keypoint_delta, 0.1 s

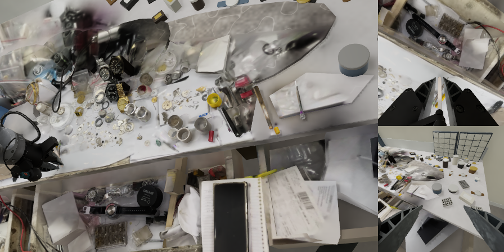R 167 541 263, -33 61 72, 91 0 42, 82. L -697 685 284, -4 100 6, -86 0 -52, 15. Camera 706, -37 84 40, 91 41 0

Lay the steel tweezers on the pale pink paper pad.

L500506501504500502496500498
